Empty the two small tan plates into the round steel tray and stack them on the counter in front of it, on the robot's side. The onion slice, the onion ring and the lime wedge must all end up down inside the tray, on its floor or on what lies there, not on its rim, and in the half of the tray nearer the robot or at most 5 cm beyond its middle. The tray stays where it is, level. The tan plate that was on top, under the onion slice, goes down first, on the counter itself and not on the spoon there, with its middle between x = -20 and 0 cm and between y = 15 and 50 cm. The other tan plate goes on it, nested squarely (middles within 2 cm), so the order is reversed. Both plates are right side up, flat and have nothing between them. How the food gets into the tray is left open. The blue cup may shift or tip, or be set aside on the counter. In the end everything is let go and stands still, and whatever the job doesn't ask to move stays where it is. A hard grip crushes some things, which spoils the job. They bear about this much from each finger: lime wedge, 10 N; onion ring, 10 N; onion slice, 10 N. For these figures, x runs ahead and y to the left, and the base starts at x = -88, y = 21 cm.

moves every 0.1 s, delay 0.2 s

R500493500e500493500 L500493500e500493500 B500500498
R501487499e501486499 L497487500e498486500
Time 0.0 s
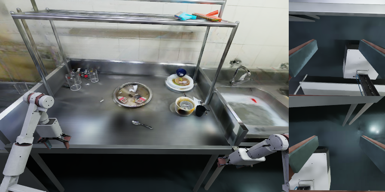C535 R604667338501596528600499497078e618655261 L397663352500600501600500505079e392643290 E500536

R501483499e501482499 L497483500e498482500
R501483499e500482499 L497483500e499482500
R501483499e500482499 L497483500e499482500
R501483499e501482499 L498483500e499482500
R501483499e501482499 L498483500e499482500
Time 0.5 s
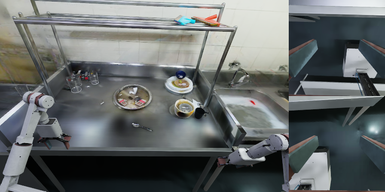C535 R604663339501596528600499497078e618651262 L397659354500600501600500504079e392639292 E500536

R501483498e500483499 L498483500e499482500
R501486499e500486499 L499486500e500485500
R501493499e500492499 L499492501e500492500
Re500496496 L499498501e500496499
Re500497495 Le500497497
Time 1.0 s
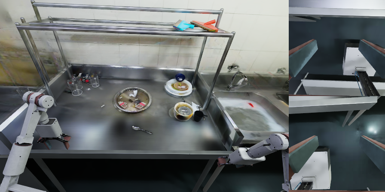C535 R604663335502596528600499495078e617651258 L397659354500600501600500503079e391639292 E500536

Re500497495 Le500497497
Re500497495 Le500497497
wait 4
B505501500
B510501500
B515501500
B518502500
B519502499
B520502499
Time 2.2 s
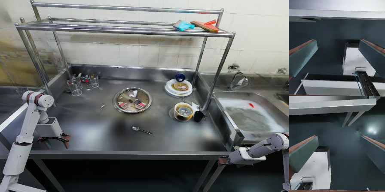C535 R604663336502596528600499495078e617651259 L397659355500600501600500503079e391639293 E500536

B520502500
B520503500
B520503500
B519503500
B519503500
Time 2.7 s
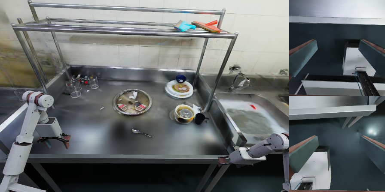C536 R604667337502596528600499497078e618655260 L396663352500600501600500505079e392643290 E500536

B519502500
B520502500
B520502500
B520503500
B520503500
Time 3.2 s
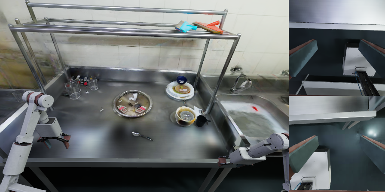C535 R605663336502596528600499496078e618651259 L397659352500600501600500504079e392639291 E500536

B519503500
B519503500
B519502500
B520502500
B520502500
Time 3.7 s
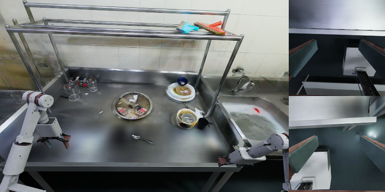C535 R604661337502596528600499497078e618650261 L396657353500600501600500505079e392638291 E500536

B520503500
B520503500
B520503500
B520503500
B520503500
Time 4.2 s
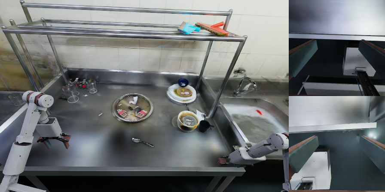C535 R602662335502596528600499495078e614651258 L394658354500600501600500503079e388639293 E500536

B519502500
B519502500
B519502500
B520503500
B520503500
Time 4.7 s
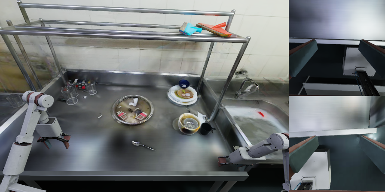C535 R604661337502596528600499496078e617650261 L397658354500600501600500504079e391638293 E500536

B520503500
B520503500
B519502500
B519502500
B519502500
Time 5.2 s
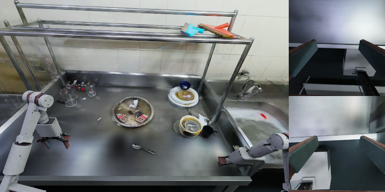C536 R608664337502596528600499495078e621652260 L401660355500600501600500503079e395640294 E500536

B520503500
B520503500
B520503500
B520503500
B520503500
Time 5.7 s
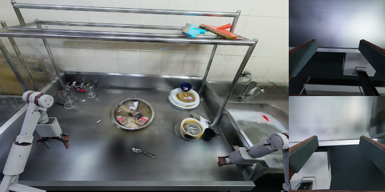C536 R604664337502596528600499496078e617653260 L396661353500600501600500504079e391641291 E500536

B520502500
B520502500
B520502500
B519503500
B519503500
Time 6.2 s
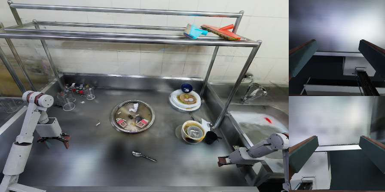C535 R604663336502596528600499496078e618652259 L397660352500600501600500504079e392640291 E500536

B519503500
B519503500
B520502500
B520502500
B520502500
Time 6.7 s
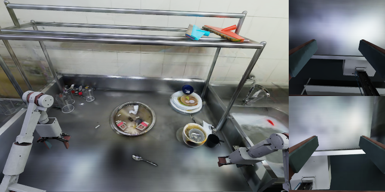C536 R603665337502596528600499497078e617653260 L395661352500600501600500505079e391641291 E500536

B520503500
B520503500
B520503500
B520503500
B519502500
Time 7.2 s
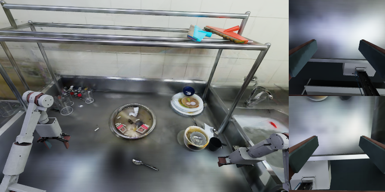C536 R603664336502596528600499495078e616653259 L395661354500600501600500503079e390641292 E500536

B519502500
B519502500
B520503500
B520503500
B520503500
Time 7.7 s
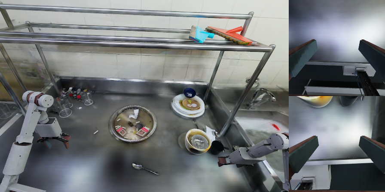C535 R602664337502596528600499496078e616652261 L395660354500600501600500504079e390640292 E500536

B520503500
B519503500
B519502500
B519502500
B520502500
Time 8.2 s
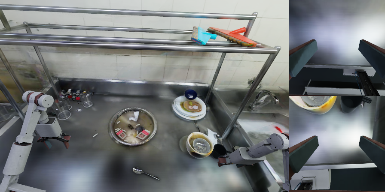C536 R605665338502596528600499496078e619653261 L398661355500600501600500504079e393641293 E500536

B515502500
B510502500
B505502500
hold
hold
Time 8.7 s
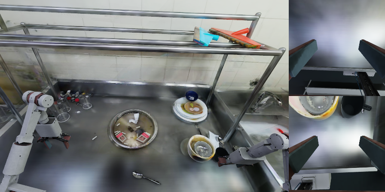C535 R601664340502596528600499495078e614652263 L394660357500600501600500503079e388640296 E500536

hold
R499497502501498498491
R499494503502495496491
R498489506504490492484
R497485509506486489489
R497482512507483487485
R497480514508481485490
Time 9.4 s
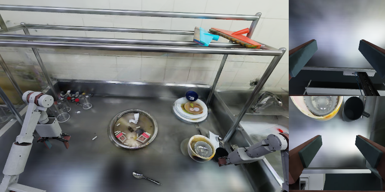C535 R600661341507594532599491506064e617651265 L394660357500600501600500503079e388640296 E500536

R496482518508481484489
R496484522508481484494
R496487527508481484492e525487508
R495489531508481485494e525487506
R496492536508480484492
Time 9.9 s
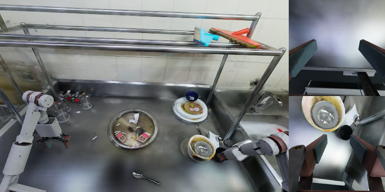C535 R598652351518585550585461536046e626647269 L394660357500600501600500503079e388640296 E500536

R496495539508481485494
R496498539508482485492
R496498542508481484494
R495499541507481484492
R496498543508482484494
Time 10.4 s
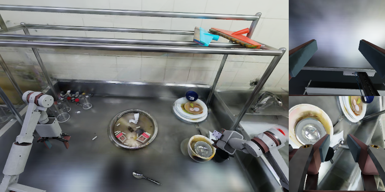C535 R595648370518571568555435552036e636641271 L394660357500600501600500503079e388640296 E500536

R496499542508482485493
R497501542507481485495
R498505541506485487500
R500507541505488489500e503494507
R499511540503492493500
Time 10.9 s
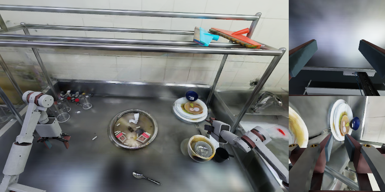C535 R592648396508553584509415553025e646635273 L394660357500600501600500503079e388640296 E500536

R500514539501497497500
R498516540
R499517539
R500517535
R499516531
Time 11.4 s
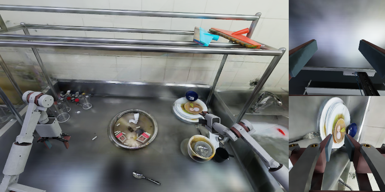C535 R592654415504549587496413549025e643633279 L394660357500600501600500503079e388640296 E500536

R499511522
R499507514
R500503506
hold
hold
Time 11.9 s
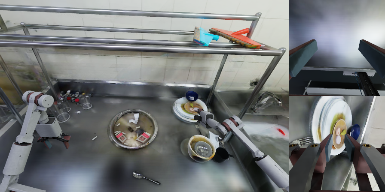C535 R592661430504549587496413550025e637633287 L394660357500600501600500503079e388640296 E500536

hold
R502502503
R504505506
R508510511
R511514515501500499500
R512515518
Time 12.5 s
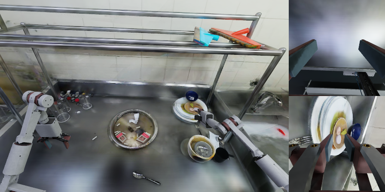C535 R593663432504549587496413549025e637633288 L394660357500600501600500503079e388640296 E500536

R510515518
R507511515
R503507511
R500504508
R500502505
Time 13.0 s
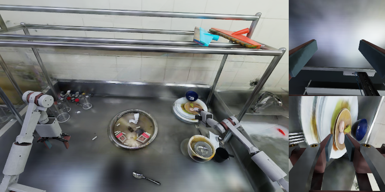C535 R598670440504548587495413549025e635632291 L394660357500600501600500503079e388640296 E500536

R500501502
hold
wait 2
R500500501
R500501502
R500502505
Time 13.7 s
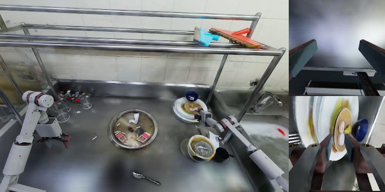C535 R598670442504548587495413549025e634632292 L394660357500600501600500503079e388640296 E500536

R500503506
R500503503500500500489
R500502501500500500489
R500502500500500500487
R500503500500500500493
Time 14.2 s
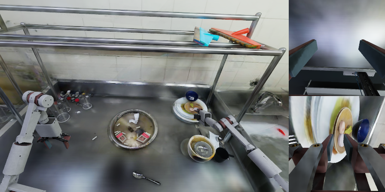C535 R598672444504548587495413549018e633631294 L394660357500600501600500503079e388640296 E500536

R500502500500500500489
R500501500500500500494
hold
hold
hold
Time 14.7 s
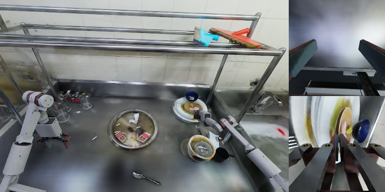C535 R598672444504548588495413548003e632631294 L394660357500600501600500503079e388640296 E500536

R501497497
R500494494
R500490492
R500488490
R500486492
R501484494
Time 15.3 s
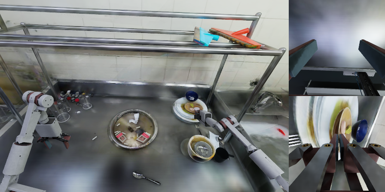C535 R597670441504548587495413549003e634631292 L394660357500600501600500503079e388640296 E500536

R501489497
R501496500
hold
hold
R492499497501499501498
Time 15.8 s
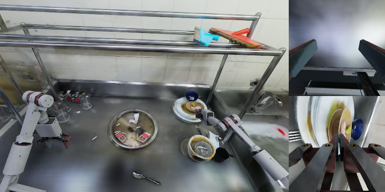C535 R598665439504548587495413549003e636631291 L394660357500600501600500503079e388640296 E500536

R485498494501498502498
R469497487502495503498
R457496481503493505498
R449499476502493505498
R446500475501493504498
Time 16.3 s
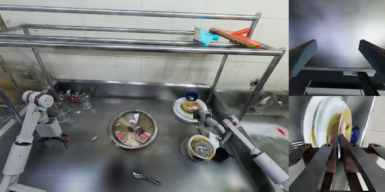C535 R591664437500546589495411546003e636632289 L394660357500600501600500503079e388640296 E500536

R442501473501493502498
R442502472501493501498
R441503471500493501498
R443503471500494500498
R441503471500493500498
